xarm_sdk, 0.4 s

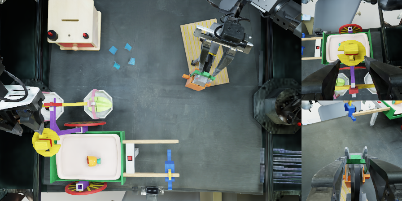R 100 -155 218, -85 29 -44, 33 95 -1, 30. L -55 272 362, -72 -12 -68, -3 99 -14, 41. Camera -3 0 852, 3 1 -100, 0 -100 -1
right.set_servo_cartesian([99.6, -154.6, 218.1, -178.9, -63.8, 160.0])
right.set_gripper_position(427)
left.set_servo_cartesian([-54.6, 272.5, 361.6, -168.5, -46.0, 173.6])
left.set_gripper_position(592)

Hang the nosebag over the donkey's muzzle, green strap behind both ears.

right.set_servo_cartesian([134.4, -166.8, 236.1, -178.5, -63.7, 159.4])
left.set_servo_cartesian([-54.7, 272.4, 361.7, -168.4, -45.9, 173.5])
left.set_gripper_position(577)
